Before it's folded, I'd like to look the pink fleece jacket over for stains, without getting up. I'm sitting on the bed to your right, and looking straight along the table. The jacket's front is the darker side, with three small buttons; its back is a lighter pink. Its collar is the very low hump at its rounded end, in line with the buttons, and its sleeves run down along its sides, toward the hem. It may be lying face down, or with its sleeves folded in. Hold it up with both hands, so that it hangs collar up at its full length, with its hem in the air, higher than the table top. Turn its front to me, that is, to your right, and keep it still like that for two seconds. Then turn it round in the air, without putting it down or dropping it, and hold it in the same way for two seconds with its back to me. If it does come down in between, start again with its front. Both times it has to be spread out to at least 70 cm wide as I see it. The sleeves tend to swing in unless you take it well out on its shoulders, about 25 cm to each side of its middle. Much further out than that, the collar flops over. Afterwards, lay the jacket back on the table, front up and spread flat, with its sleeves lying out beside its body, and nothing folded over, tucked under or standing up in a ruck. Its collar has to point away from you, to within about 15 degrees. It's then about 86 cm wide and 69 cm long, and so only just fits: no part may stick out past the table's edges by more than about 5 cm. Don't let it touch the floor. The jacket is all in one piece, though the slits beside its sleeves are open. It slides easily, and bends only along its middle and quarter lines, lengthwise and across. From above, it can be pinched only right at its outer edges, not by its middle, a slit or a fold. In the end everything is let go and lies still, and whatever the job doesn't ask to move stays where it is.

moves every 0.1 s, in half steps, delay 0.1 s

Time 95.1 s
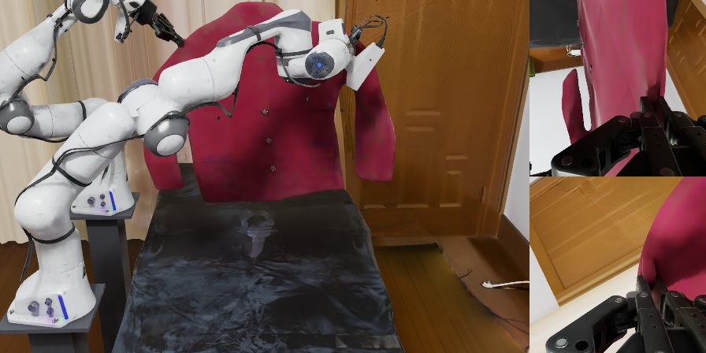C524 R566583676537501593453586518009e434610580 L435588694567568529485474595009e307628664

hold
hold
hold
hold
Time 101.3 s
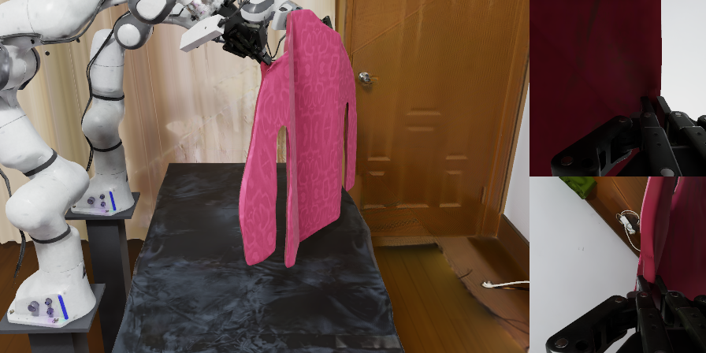C524 R502577578566572519435543563009e349578574 L556590693569535437566434536009e394582718

R383542476497540512492 L576480414483508479492
R401542475496534510492 L568480427485506483492
R397540479496536510492 L568482423483506483492
R395542483496538510492 L564480419483508481492
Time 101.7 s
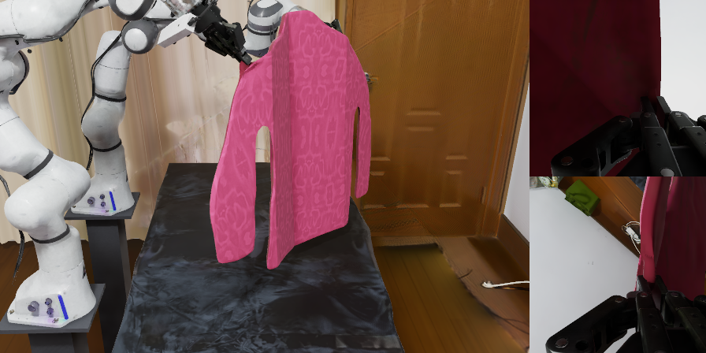C524 R490577578566574512443539572009e339582578 L562590682567530432564431533009e401586717

R389542484498542510492 L565480409481508479492
R405540481496536508492 L556480425483506483492
R403540483496536508492 L552482421481506483492
R401542485496538508492 L548482416479506483492
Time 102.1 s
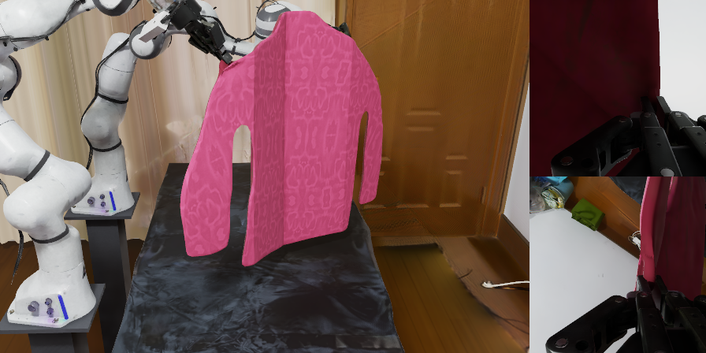C524 R480577581565576506451536579009e332586583 L566590672564524427563429532009e407589716

R394542489498542508492 L547480406479508483492
R411542484496538508492 L544482422481504485492
R411540488496538508492 L540482420479504485492
R410542490496540508492 L536480418479504485492
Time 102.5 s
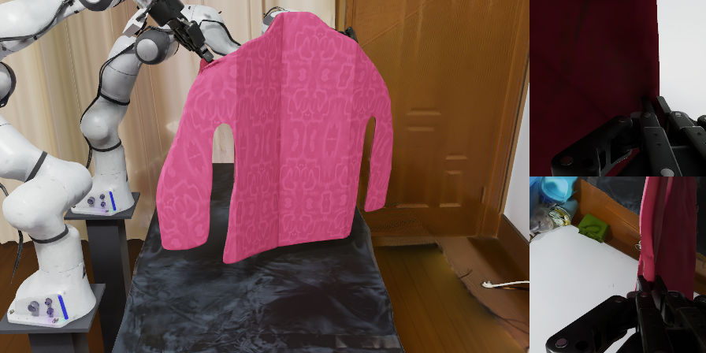C524 R467577585563577499461533586009e325591588 L569590658560517422561427531009e413594713

R410542492496542508492 L532482412477506485492
R406540497496544508492 L527482405477506485492
R410538497496544506492 L525480407475506487492
R422536490496540506492 L522480423477504489492
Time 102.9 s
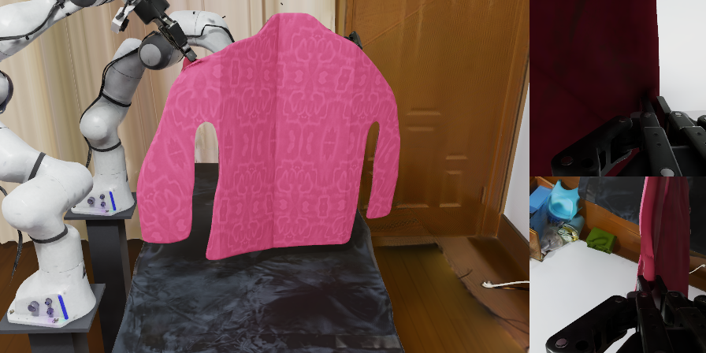C524 R457577591561579493473529592009e320597593 L569591645555510417560426531009e417598710

R435534485494538506492 L521478437479502489492
R447532479494534506492 L521478449478500491492
R455532478496532506492 L518478457480498491492
R463530472494528506492 L518480467480496493492
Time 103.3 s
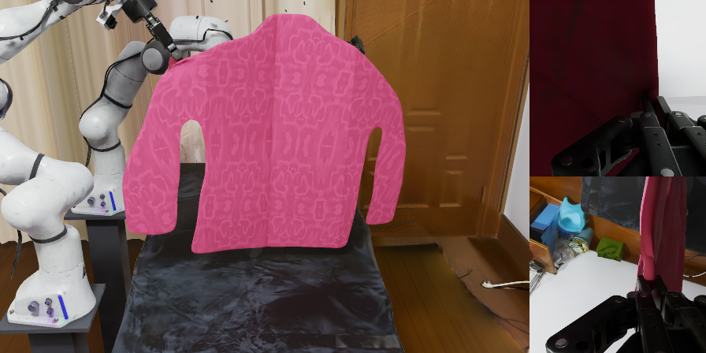C524 R449578595560579488482528594009e317601597 L569591636551505414559425531009e420601708

R467530470494526506492 L517480471482496495492
R472530469494524506492 L517480475482496495492
R474530469494522506492 L517480477482496495492
R474530469494522506492 L519482479482496495492
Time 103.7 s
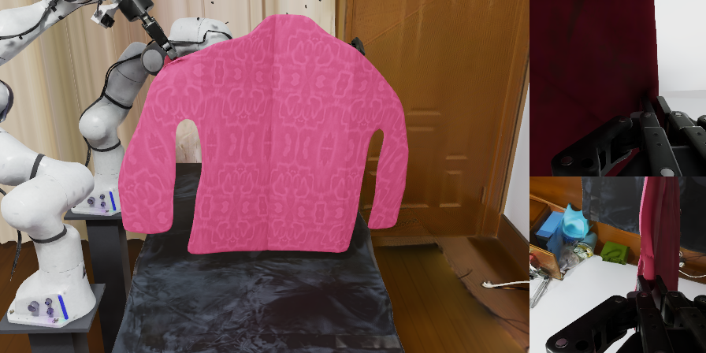C524 R446578598558580485487527596009e316603598 L568590631550502413559425532009e421603707

R476530467494522506492 L519482481484494495492
R476530467494522506492 L519482483484494495492
R476530467492522506492 L519482483484494495492
R480530465492520506492 L519482487484494497491
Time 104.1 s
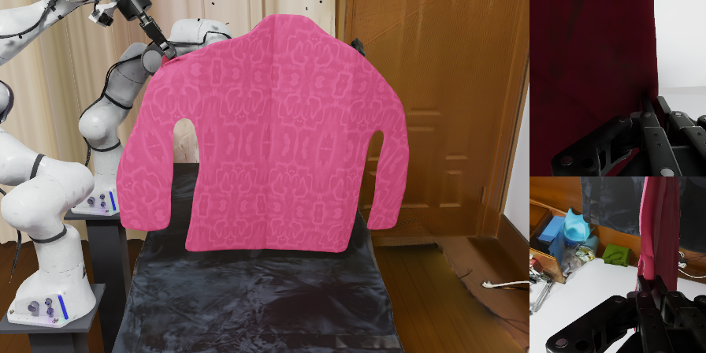C524 R444578599557580484490526596009e316603599 L568590628549501413558425532009e421603706

R482530461492518506492 L520484493484494497491
R484532459492518504492 L522484497484494497491
R486532457492516504492 L522482497486494497491
R486532457492516504492 L520482497486494497491
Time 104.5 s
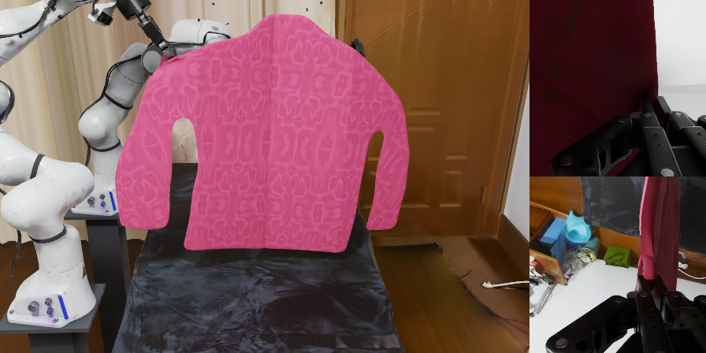C524 R443578600557581484491526596009e317604600 L568590627548500413558425532009e422604706

R486532457492516504492 L520482497486494497491
R488530461494514504492 L518486497488494497491
R491526472494510504492 L514490497490496500491
R493520484496506502492 L508492498494498502491
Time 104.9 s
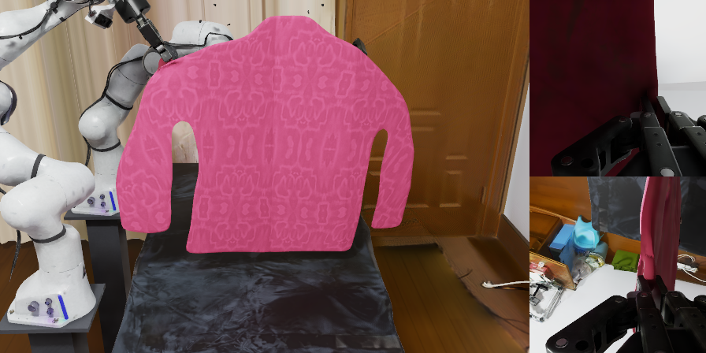C524 R442580596555581479496528596009e316605602 L569589627550496414556425536009e423605705

R496512494 L502492500
R498504500 L500492504
L498494506
R500496502 L500498506
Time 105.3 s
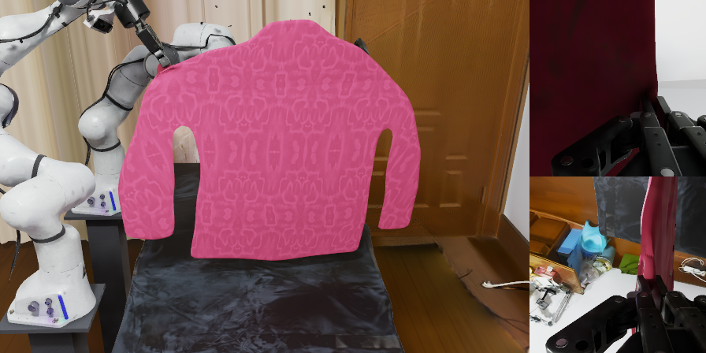C524 R441582595554581476499529596009e316607604 L570588626550494414555426538009e424607705

R500496502 L500502506
R500496502 L500502506
R500496502 L500502506
R500496502 L498502506
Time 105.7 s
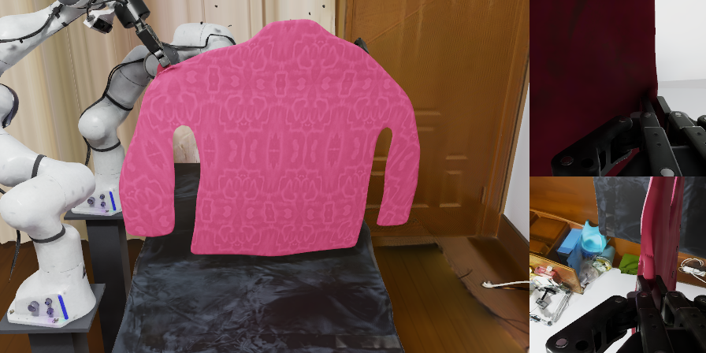C524 R441582595554581476499529596009e316608604 L570588626550494414555426538009e424607705

R500496502 L498502506
R500496502 L498502504
R500496502 L498502504
L498502504
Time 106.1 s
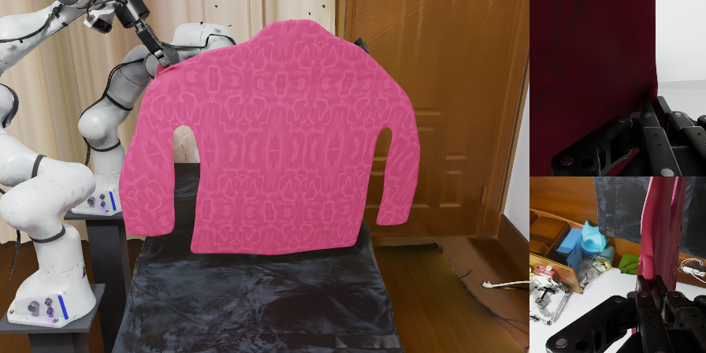C524 R441582595554581476498530596009e316608604 L570588626551494414556427538009e424607705

L498502504
L498502504
L498502504
L498502504
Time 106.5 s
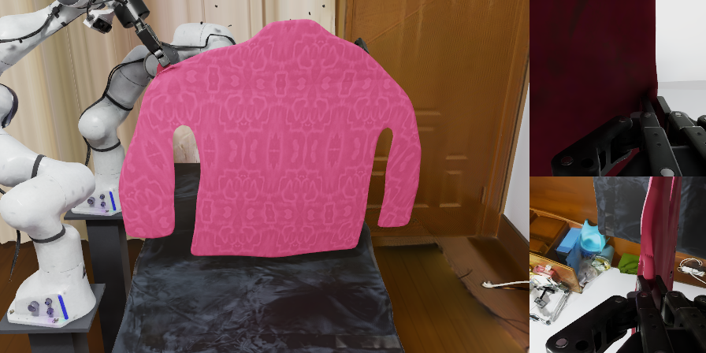C524 R441582595554581476498530596009e316607604 L570588626551494414556427539009e424607705

L498502504
L498502504
L498502504
L498502504
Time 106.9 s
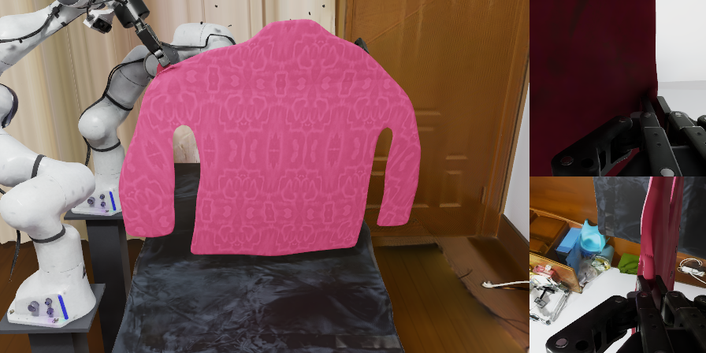C524 R441582595554581476498530595009e316607604 L570588626551494414556427539009e424607705

L498502504
L498502504
L498504504
L498504504
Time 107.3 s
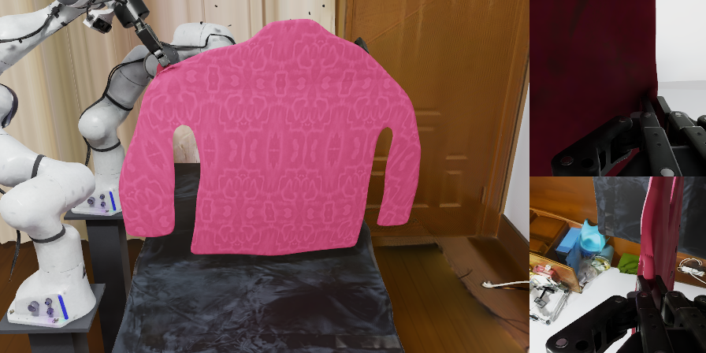C524 R441582595554581476498530596009e316607604 L570588626551493414556427539009e424606705

L500504504
L500504504
L500504504
L500504504
